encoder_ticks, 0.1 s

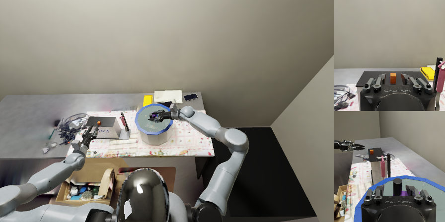R joints -140 -54 97 75 88 -5 -34, 648 37 261, 31 85 -42, 94 -34 -1, 54. L joints 89 17 -25 -104 -101 -28 -9, 603 439 240, 98 -9 -20, -9 -100 0, 39. Camera -51 -62 1164, 64 -2 -77, -5 -100 -2
455,1437,3155,2898,3046,1995,1657,54,3059,2247,1766,860,901,1726,1946,39

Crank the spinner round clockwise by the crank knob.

458,1442,3156,2900,3046,1996,1661,55,3059,2247,1766,860,901,1726,1946,40
